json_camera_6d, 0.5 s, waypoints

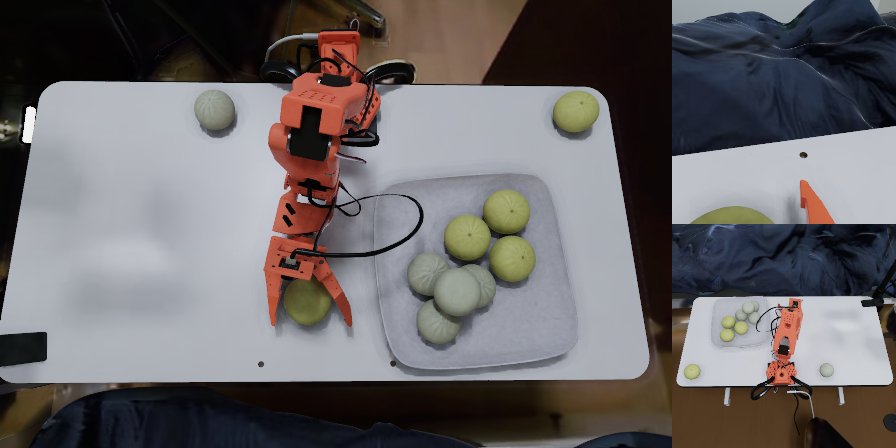R -52 107 482, -22 97 -6, -97 -22 2, 74. Camera 531, 2 -23 -97
{"arm": {"position": [-0.052, 0.107, 0.482], "rotation": [-0.010, -0.063, -0.998, -0.975, -0.221, 0.024], "gripper": 0.074}}

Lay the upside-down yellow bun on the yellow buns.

{"arm": {"position": [-0.046, 0.044, 0.467], "rotation": [-0.108, 0.201, -0.974, -0.969, -0.239, 0.058], "gripper": 0.075}}
